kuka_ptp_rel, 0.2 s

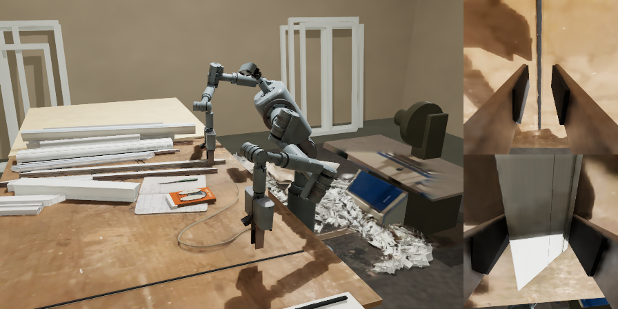R joints 43 100 -10 -77 101 81 73, 487 21 15, 0 0 -100, 23 -97 0, 64. L joints -55 -23 -3 -82 -79 110 10, 241 939 76, 1 0 -100, 39 -92 0, 26. Base. Head 24 58. Camera 275 2142 830, 4 -94 -34, -100 -4 0

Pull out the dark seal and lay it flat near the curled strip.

R: PTP_REL {A1 -0.41, A2 1.09, A3 0.15, A4 2.80, A5 0.02, A6 0.46, A7 -1.51}
R: GRIP(53.9)
L: GRIP(26.3)
